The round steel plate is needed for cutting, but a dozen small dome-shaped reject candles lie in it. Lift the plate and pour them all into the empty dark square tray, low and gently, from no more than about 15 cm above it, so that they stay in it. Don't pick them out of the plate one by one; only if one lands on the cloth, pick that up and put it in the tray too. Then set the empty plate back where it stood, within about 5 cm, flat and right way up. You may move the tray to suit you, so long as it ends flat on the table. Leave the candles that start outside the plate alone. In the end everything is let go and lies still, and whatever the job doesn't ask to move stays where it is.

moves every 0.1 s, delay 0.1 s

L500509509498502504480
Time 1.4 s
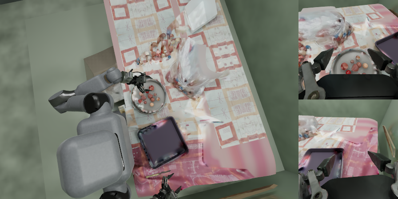C581 R546772161571557540551497414089e406709111 L508774321580560496494501400089e367734283

L500518518496505508480
L500525527496506511465e511494564
L500529528495505513475e514487568
L499528525496504512484
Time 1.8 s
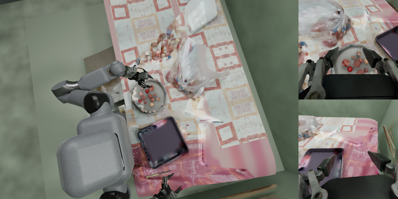C581 R546772161571557540551497414089e406709111 L508781327572568487487494401060e371733300

L500528522495505511475
L500530521494506512479e523478559
L500528522496504512485e524473557
L498532523497504513495
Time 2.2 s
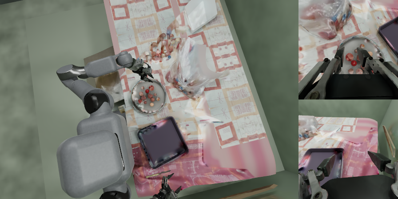C581 R546772161571557540551497414089e406709111 L509792335559577476481485403033e379726323

L499534520495505514500
L500530520495504512500e537471548
L499529520496504512500e539467544
L497529518497504511500
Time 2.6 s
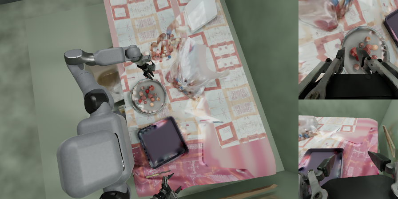C581 R546772161571557540551497414089e406709111 L509804342543584467478475406030e392716342

L498524516497503510500
L499519512497502508500e535476525
L500511510499501505500e526475519
L498511510500501504500
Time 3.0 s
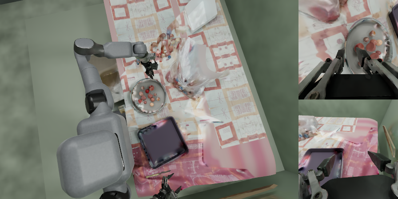C581 R546772161571557540551497414089e406709111 L509812347532587462477468408030e406708353

L499511505499502504500
L500509506499501503500e515501505
L502506506499501503500e513499505
L500506506500501503500
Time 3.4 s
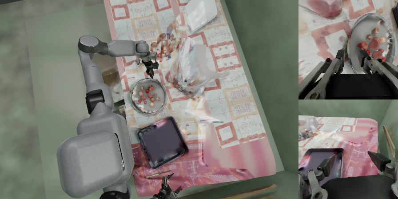C581 R546772161571557540551497414089e406709111 L509815348526588460477466409030e412706355

L501505505
L500506503499500502500
L499506503499501503500
L501504503e509498503
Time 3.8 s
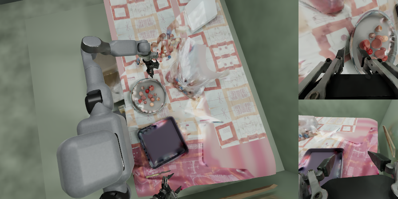C581 R546772161571557540551497414089e406709111 L509818350523588459477464410030e415708356

L501502503e506494504
L499501503
hold
hold
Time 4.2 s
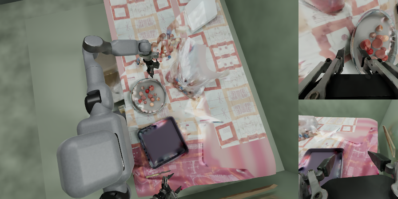C581 R546772161571557540551497414089e406709111 L509818350522588459477464410030e417708356

hold
L501504493
L502509484
L499521479
L497531482
L495530487e505513497
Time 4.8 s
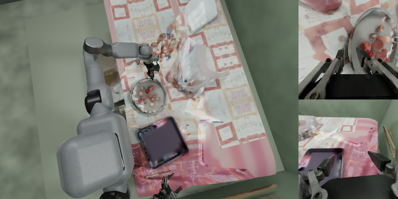C581 R546772161571557540551497414089e406709111 L510824345522589459477464410030e417711355

L497522492e506506499
L498513497
L499509497
L500504499500500500470
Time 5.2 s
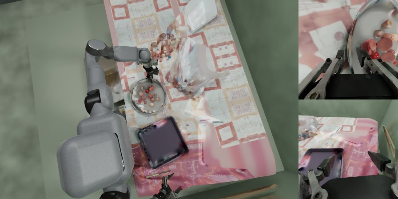C581 R546772161571557540551497414089e406709111 L508832342522588459477464410030e418715355

L501502500500500500470
L501501501500500500478
L499501500500500500492
L499501501500500500493
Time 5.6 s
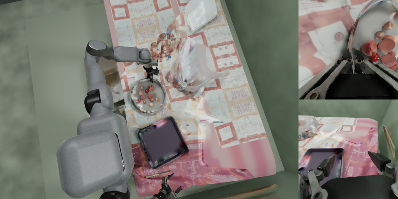C581 R546772161571557540551497414089e406709111 L509832342522588459477464410008e418716354

L499501501500500500493
L499494500498500501493
L499488499495500501493
L500475500496500501493e503478508
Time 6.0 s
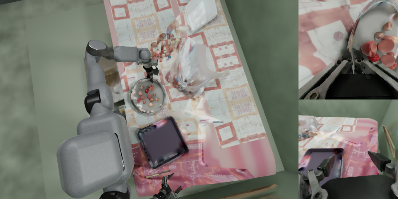C581 R546772161571557540551497414089e406709111 L508831342521588457477462411007e418715355

L501467501499500500494e500467510
L504465499500501499494
L502471494499501500494
L501483494
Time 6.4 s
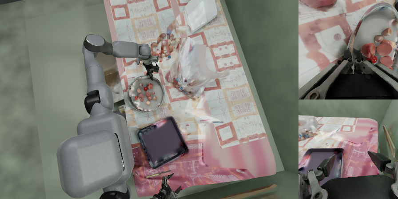C581 R546772161571557540551497414089e406709111 L508821343521587456477461411007e418706358

L502492496
L501497496
L502497497
L502498498
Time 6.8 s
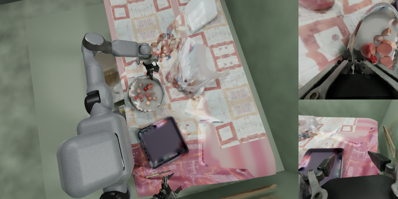C581 R546772161571557540551497414089e406709111 L508818342520587456477460411007e418703358

L502498499
L502497499
L502497499
L505496493
L509494488499499499494
L515492479
L518491473499499499494
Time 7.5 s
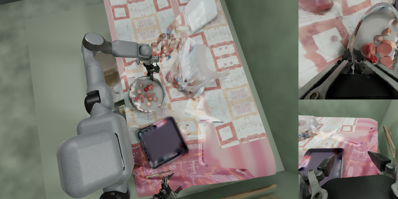C581 R546772161571557540551497414089e406709111 L509817340521588456478461411007e418703358

L521491467
L524489465499499498494e514492505
L522491466500499499494
L520492467501500499494
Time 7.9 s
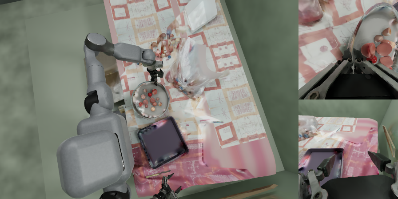C581 R546772161571557540551497414089e406709111 L517815329523587457481461410007e421703359

L513493477
L514493476501500499494
L519495473
L518493470500500499494
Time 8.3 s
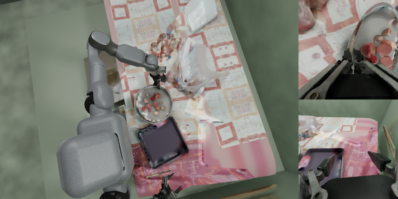C581 R546772161571557540551497414089e406709111 L523814320524589460482464409007e427701360

L518493471501500499494
L519494471502499499494
L522492465501500499494
L522491465502501499494
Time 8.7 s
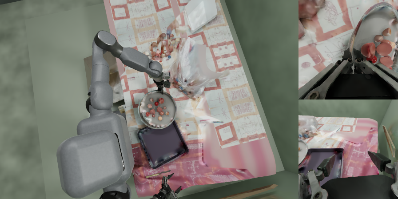C581 R546772161571557540551497414089e406709111 L530813309525590463484466407007e435702361

L523490468503501498494
L524489466503500498494
L525488468504502498494
L527485470505504498494
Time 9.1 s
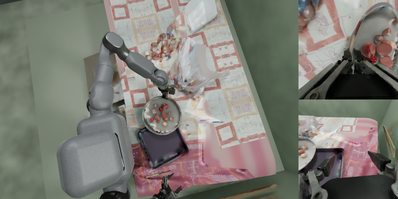C581 R546772161571557540551497414089e406709111 L538810298526591468484472405007e446704360

L525485476505504498494
L527482479506506497494
L528481482508508497494
L527480485507508496494
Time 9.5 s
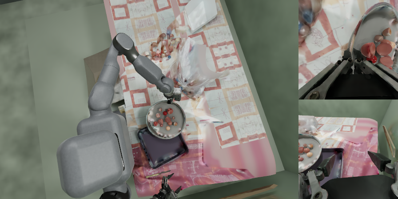C581 R546772161571557540551497414089e406709111 L548805289526593475477480405007e461701358

L530478485509510495494
L534475482512513495494e553460481
L538469474512515493494e556456475
L537469476513514492494
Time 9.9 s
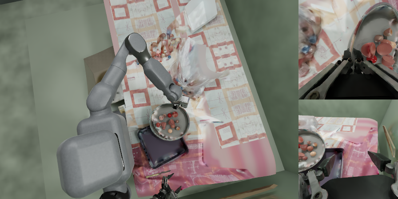C581 R546772161571557540551497414089e406709111 L559797281528595483461495408007e480690353

L532470474512514492494
L528469468511514492494e538463469
L526468468510514490493
L523469466510515489493
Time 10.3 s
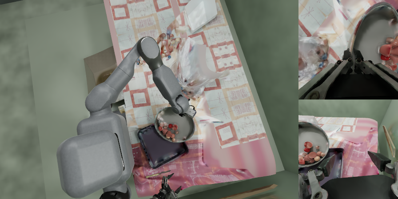C581 R546772161571557540551497414089e406709111 L570786269535593493444515418007e496676341

L517471463509515490493e524470469
L514471460509515489493e522468466
L511473464507514489493
L507477467506513490493
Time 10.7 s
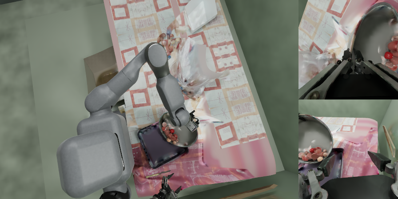C581 R546772161571557540551497414089e406709111 L576775255547588496432533434007e506665329

L504483475504510492493e509476476
L503482473504510491493e508472474
L502480472505512490493
L500484476504510492493
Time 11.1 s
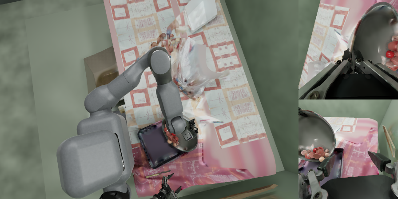C581 R546772161571557540551497414089e406709111 L577769243556583494428545448007e509657320

L497483476503510491493e503477477
L496479471503512489493e502473473
L497483477503510491493
L494485479502510491493
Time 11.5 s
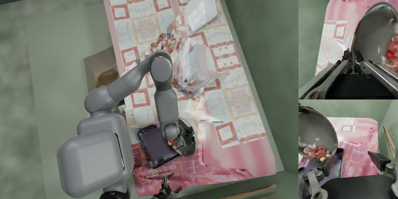C581 R546772161571557540551497414089e406709111 L575763233564576488427556461007e511650312

L491482474502513488493
L492485478501510492494e500489487
L487488480501510492494e500491489
L486483477501513488494
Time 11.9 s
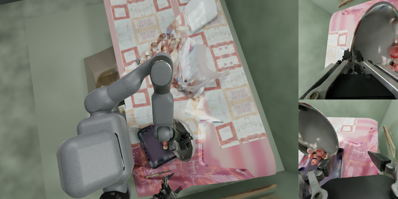C581 R546772161571557540551497414089e406709111 L571758225570568481429565473006e512647307

L478484474500516487494
L475486477500516488494
L473488482499515488494
L472488483499515488494e503513509
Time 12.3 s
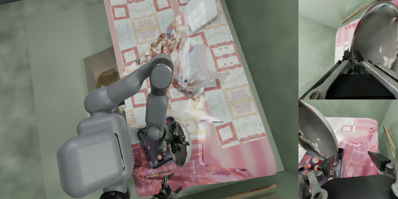C581 R546772161571557540551497414089e406709111 L563752215576555465438577487006e512646305

L472492488498515489495e502517515
L475495492497512491495
L482498497498509494495
L486497497498508495495e500510511
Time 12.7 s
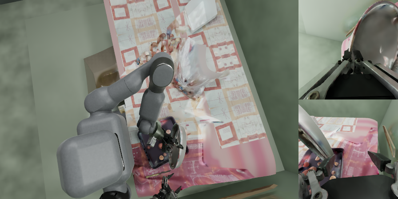C581 R546772161571557540551497414089e406709111 L552749211575543449448585496006e513651309

L489496498498507494495e499512514
L490498499498505495495
L491498499499504496495
L494497499499504497495
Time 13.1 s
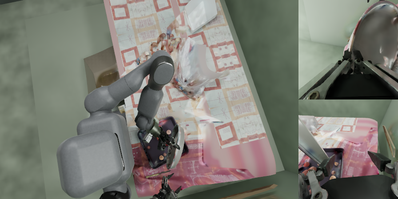C581 R546772161571557540551497414089e406709111 L548748210572537442453588498006e513654312

L494497498498504498495e498507510
L496496499499503497495e497509512
L495498499499503497495
L494498498498503497495
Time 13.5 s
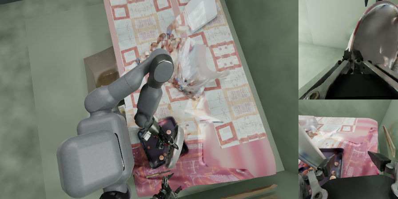C581 R546772161571557540551497414089e406709111 L545747210571534438456590500006e512656314

L496497499498502498495
L498497499
L500496498e498502505
L501496499e498502505
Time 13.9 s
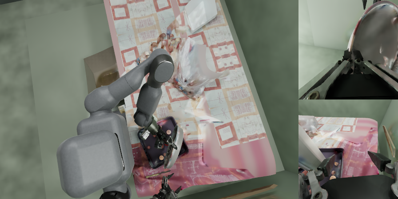C581 R546772161571557540551497414089e406709111 L544748210570533436457590499006e512657315

L500497498
L500497498
L500497498
L501496498
L501496498
L500496498
L500496498
L501496498
L501496498
L501496498
L501496498
L501496498
L501496498
L501497498
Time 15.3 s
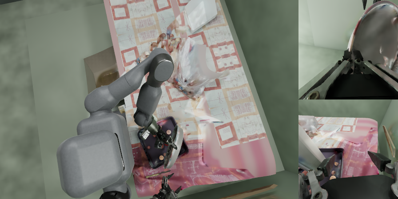C581 R546772161571557540551497414089e406709111 L543747210570532436457590499006e512657316

L501498499
hold
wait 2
L502499506502498503495
L502499512503496506495
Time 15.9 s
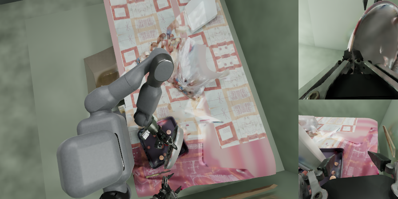C581 R546772161571557540551497414089e406709111 L544747210570533436457590499006e511656317

L503498519504493510495
L503500523505491514495
L504501527504490515495
L504502528503490514495
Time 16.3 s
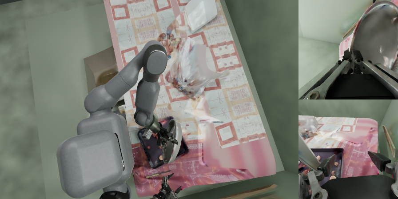C581 R546772161571557540551497414089e406709111 L545749219569549447442582500006e504648321

L504507531503489515495
L505509532503489515495
L505504520502493508495
L506505520501493507495e488487501
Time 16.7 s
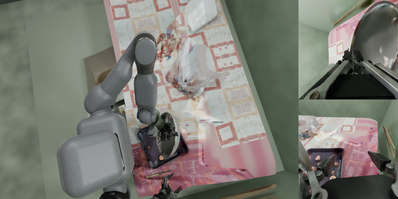C581 R546772161571557540551497414089e406709111 L547752231564565459427568494006e495641327

L503513528501491512495e486488503
L504511526501492509495
L505510526500492508495
L501515530500491512495
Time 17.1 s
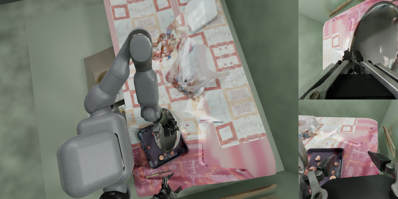C581 R546772161571557540551497414089e406709111 L548756240559573467420559486006e490638329

L502514529500491510495
L503512529500491509495
L499516532499490511495e489497506
L501515531499491510495e490497505
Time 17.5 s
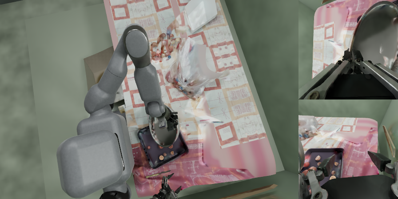C581 R546772161571557540551497414089e406709111 L548762251551581473415546476006e486638333

L500515531499491510495
L498516533498490510495
L498516533498490510495
L496517533497490510495
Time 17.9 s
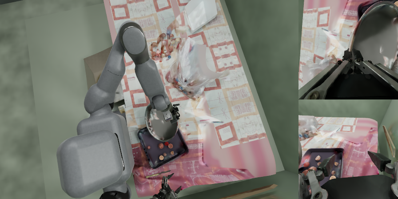C581 R546772161571557540551497414089e406709111 L548768263543587477413534465006e482639336

L496517533497490509495
L494519534497489509495
L495513520498494506495
L494513520497494506495
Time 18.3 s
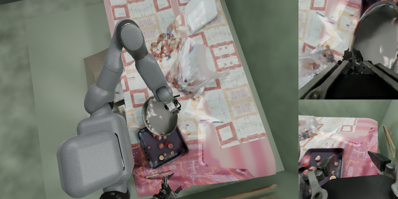C581 R546772161571557540551497414089e406709111 L546775276536591479415523453006e478641340

L492516525496492508495
L491521533496489509495
L493514521497493506495
L492513520496493506495
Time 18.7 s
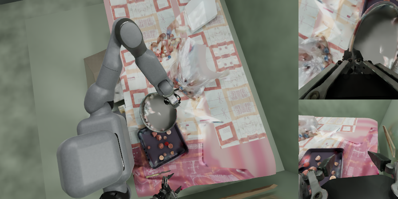C581 R546772161571557540551497414089e406709111 L544780286530593479419513443006e475644344

L489516524495492507495
L488521532495490508495
L491514521496493506495
L491514521496493505495
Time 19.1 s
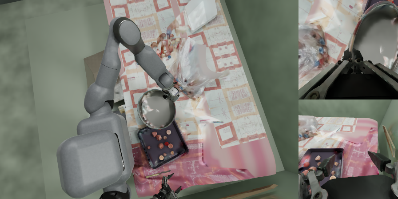C581 R546772161571557540551497414089e406709111 L541786296524594476424503435006e472648348

L487516523495491506495
L484521530495489508495
L489514519496493505495
L489514520495493504495e487515511
